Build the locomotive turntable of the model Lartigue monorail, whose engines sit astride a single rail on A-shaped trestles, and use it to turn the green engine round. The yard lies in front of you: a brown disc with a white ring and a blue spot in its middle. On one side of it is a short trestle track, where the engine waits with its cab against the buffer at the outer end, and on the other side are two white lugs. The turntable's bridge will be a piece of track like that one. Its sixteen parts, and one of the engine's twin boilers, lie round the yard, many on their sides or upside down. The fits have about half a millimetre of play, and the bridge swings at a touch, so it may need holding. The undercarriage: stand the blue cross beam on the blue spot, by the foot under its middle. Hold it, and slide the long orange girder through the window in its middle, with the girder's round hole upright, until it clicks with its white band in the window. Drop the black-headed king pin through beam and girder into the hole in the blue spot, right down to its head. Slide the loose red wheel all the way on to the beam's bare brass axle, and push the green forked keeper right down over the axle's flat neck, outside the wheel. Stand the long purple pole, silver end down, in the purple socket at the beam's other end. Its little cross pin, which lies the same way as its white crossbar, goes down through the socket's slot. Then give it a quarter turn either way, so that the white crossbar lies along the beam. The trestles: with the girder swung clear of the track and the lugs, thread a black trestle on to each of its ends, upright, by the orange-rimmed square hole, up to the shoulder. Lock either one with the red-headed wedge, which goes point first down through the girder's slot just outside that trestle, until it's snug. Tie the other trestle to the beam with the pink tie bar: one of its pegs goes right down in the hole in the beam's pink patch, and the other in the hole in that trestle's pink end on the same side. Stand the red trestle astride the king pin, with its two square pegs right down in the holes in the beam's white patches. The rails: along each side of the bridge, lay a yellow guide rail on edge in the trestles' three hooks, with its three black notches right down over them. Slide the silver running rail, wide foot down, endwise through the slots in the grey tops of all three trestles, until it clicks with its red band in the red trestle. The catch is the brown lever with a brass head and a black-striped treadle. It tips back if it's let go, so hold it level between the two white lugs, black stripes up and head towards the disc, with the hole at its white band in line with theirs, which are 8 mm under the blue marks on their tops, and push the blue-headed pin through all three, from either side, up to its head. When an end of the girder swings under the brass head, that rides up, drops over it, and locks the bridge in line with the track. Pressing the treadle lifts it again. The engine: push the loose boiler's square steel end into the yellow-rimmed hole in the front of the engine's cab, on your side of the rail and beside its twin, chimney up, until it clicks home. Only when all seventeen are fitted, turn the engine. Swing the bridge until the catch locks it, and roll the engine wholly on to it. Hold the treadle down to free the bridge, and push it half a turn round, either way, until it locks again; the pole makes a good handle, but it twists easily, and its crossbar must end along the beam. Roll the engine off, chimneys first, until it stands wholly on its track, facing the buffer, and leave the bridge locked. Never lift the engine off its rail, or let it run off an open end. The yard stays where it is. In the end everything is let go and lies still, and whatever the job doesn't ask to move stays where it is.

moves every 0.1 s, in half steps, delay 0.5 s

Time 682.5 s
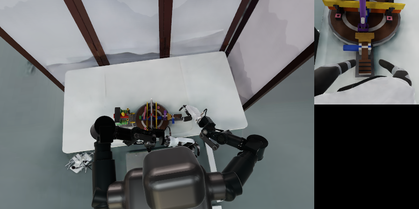C569 R534793346427569498495498600037e611731283 L546747276563480425577528557007e440703300

L474534510533516509500
L474534512533514509500e498486498
L473534516533514509500e496488497
L471532518533516509500
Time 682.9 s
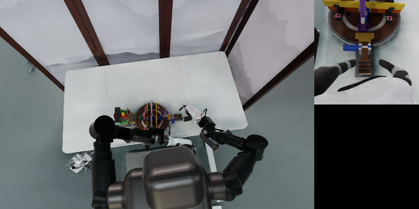C569 R534793346427569498495498600037e611731283 L542755275554504416582520554007e440700300

L470532521533516511500
L470530523533516511500
L469530527533516511500e498488498
L469528529533516509500e494490497
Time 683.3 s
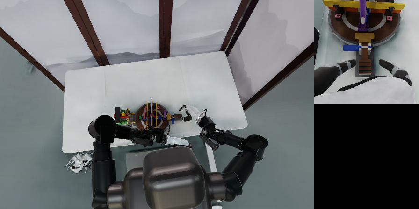C569 R534793346427569498495498600037e611731283 L536763277543528414587514548007e441695299

L468528533531514509500
L466528535533516511500
L468522535533518511500
L468520537533518511500
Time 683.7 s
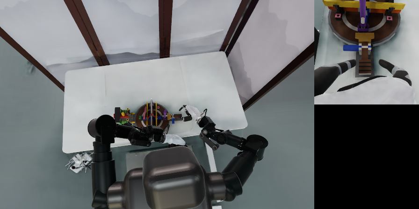C569 R534793346427569498495498600037e611731283 L529770281529551419591510540007e442692299

L467520541533516509500e494492497
L469518542531516509500e490496498
L467516541529516511500
L464516545530518513500
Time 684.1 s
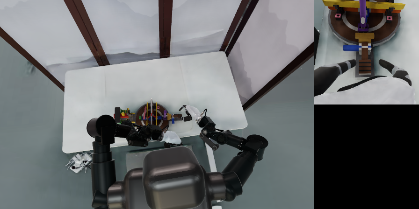C569 R534793346427569498495498600037e611731283 L522777287515571431595509530007e443689298

L468510549533518511500
L470508548533518511500e496492497
L473504544529516511500e492496497
L476502537521512507500
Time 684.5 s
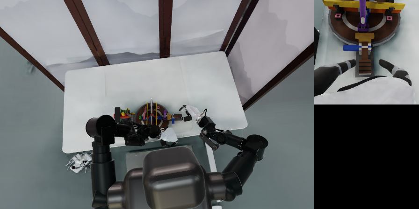C569 R534793346427569498495498600037e611731283 L515782296501586448597511520007e443687298

L479502531517510507500
L491498521512506504500
L491498517510504504500
L491498519512506504500e490504500
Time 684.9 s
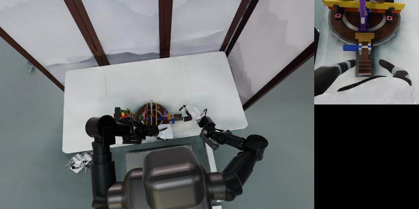C569 R534793346427569498495498600037e611731283 L508785305487595470598516509007e444684297

L491498517510506504500e486506500
L490500515506504503500
L492500515508504503500
L492498515508504503500
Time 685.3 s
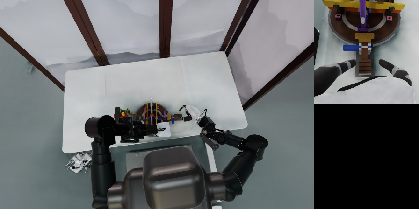C569 R534793346427569498495498600037e611731283 L504785310482596481598519504007e443683297

L492498515508504503500
L494498509506502501500
L499496506e488506500
Le490506500
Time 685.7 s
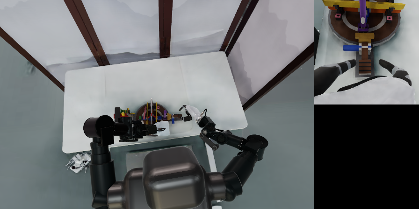C569 R534793346427569498495498600037e611731283 L502785313478597488598522501007e442684297

hold
hold
hold
hold
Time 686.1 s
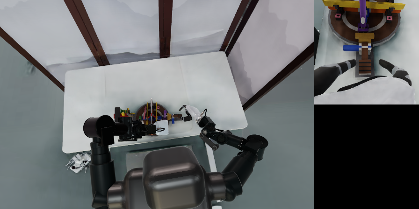C569 R534793346427569498495498600037e611731283 L501785315477597493597523500007e442683297

hold
L489498520513510506500
L475496543524518512500
L475504530517512507500
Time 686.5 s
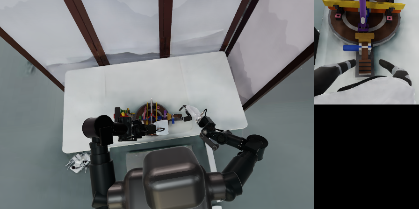C569 R534793346427569498495498600037e611731283 L501785315477597493597523500007e441684297

L480512511506502501500
L478512498
L481504495e476508498
L478500498e472504496
L472502497
L464502500
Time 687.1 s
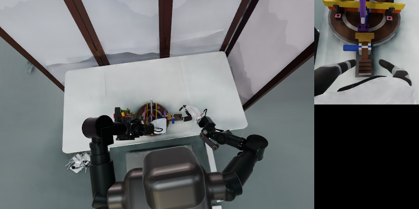C569 R534793346427569498495498600037e611731283 L496786321472596506596528495007e441683296

L457500503
L454500511
L453500513
L454500521
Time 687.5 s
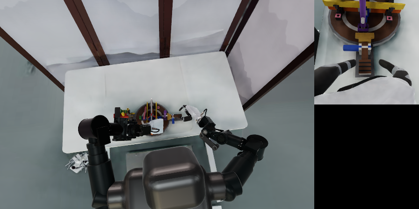C569 R534793346427569498495498600037e611731283 L492787320472596506596528496007e437683296

L455500525
L459500530
L462500532
L466500537
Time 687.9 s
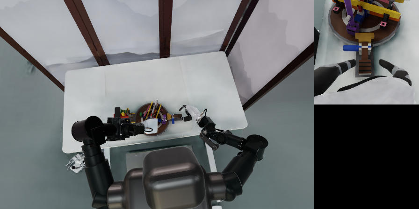C569 R534793346427569498495498600037e611731283 L484787321472596506596528495007e431683294

L470500538
L480500525
L484502522
L486502522
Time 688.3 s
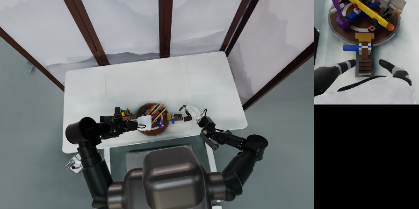C569 R534793346427569498495498600037e611731283 L475787326472596505596528495007e426683292

L489502520
L491502517
L493502515
L494502513
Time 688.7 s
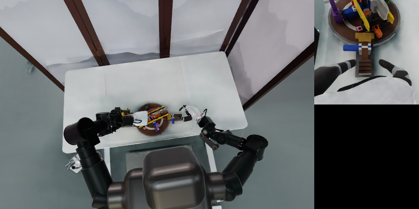C569 R534793346427569498495498600037e611731283 L470786332472596506596528496007e425684292

L496500513
L496500513
L496500513
L496500512
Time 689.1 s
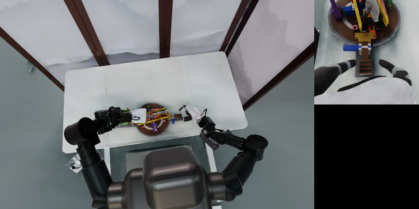C569 R534793346427569498495498600037e611731283 L468786336472596506596528496007e425685292

L499500506
hold
hold
hold
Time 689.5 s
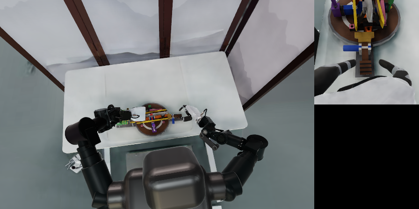C569 R534793346427569498495498600037e611731283 L467786339472596505596528496007e425686293

L499500504
L499500508
L499500506
hold
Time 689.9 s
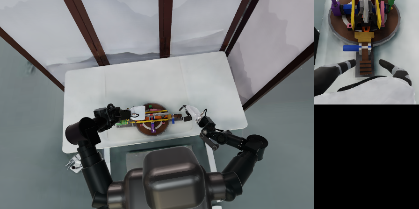C569 R534793346427569498495498600037e611731283 L467786340472596506596528496007e425686293

hold
hold
hold
R509494506 L501494496
R516486511 L501490492
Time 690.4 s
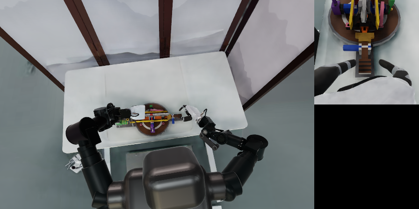C569 R534793346427569498495498600037e611731283 L467786341472596506596528496007e425687293

R523482518502502500500 L501486492
R518488513 L501488496
R520490511 L501486496
R522486514 L499482492502498498500
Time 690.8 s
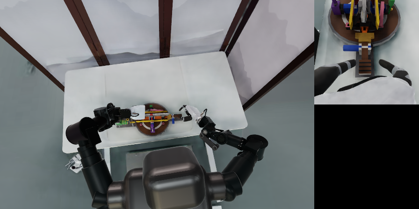C569 R534793346427569498495498600037e611731283 L467786340472596505596528496007e425686293

R525482518 L501478492
R523482518500502498500 L499480492502500498500
R525482518 L499480492503500496500
R516490511 L493476495503498492515
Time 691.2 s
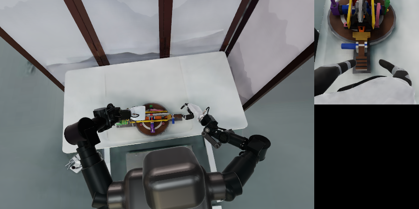C569 R536791349427568498495497600037e612729282 L467785339472596505596528495007e424685292

R509496506 L486472500506498491515
L481472503506498491508
L481472503506498491500
Re501488506 L482474501506496491500
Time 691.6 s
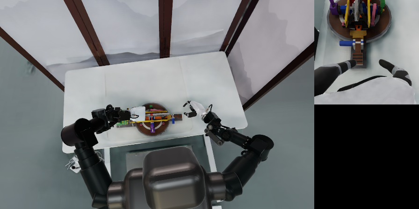C569 R540787351427568498495498600037e614727282 L468781336474596506596526496007e423682290

Re501488506 L484476501506496491500
R503494507 L479478505505498493513
L475480506505498493513
R501504496 L474482508505498493507
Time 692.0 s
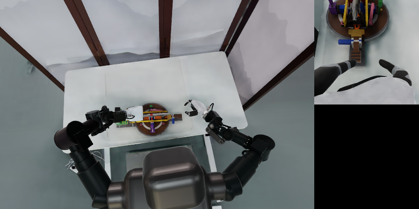C569 R541787352427569499496497600037e614726282 L466776336480598509598520498016e418680287

R501504496 L472482508507496495500e466510474
L472482508507496495500e464512474
L471486503503496492500
L473486506503498492500
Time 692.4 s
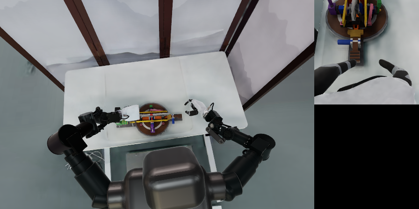C569 R542786353427569499496497600037e614724283 L462772336486598512599514499024e413679282

L471490505507496493500
L467496505509496495500
L467498501507496495500e466524472
L469498503507496493500e464530470
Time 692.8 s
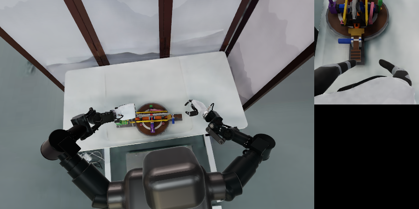C569 R542787353427569499496498600037e614724283 L458768338491598516600509501026e407680278

L461504502505494493500
L472518499503496496500
L486526500502498498500
L494530499502498498500e488532498
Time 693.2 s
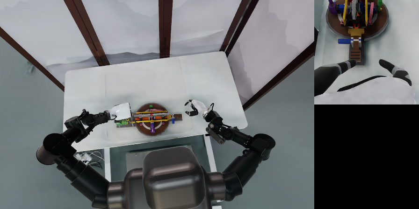C569 R542787353427569499496497600037e614724283 L453766339495598521600504502026e403682274

L496530499e488534498
L490536498
L504522501
L520508499
